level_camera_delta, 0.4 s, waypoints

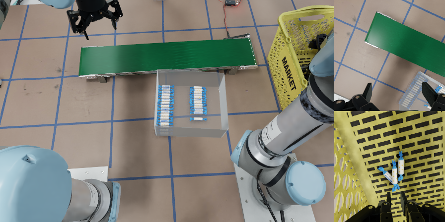R 573 824 469, -4 97 -24, 99 1 -16, 21. L -210 554 503, -5 100 -2, 88 5 48, 89. Camera 897, -1 92 39, 100 1 0

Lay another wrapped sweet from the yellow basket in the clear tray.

R501512496498500501501 L500500500500500500501
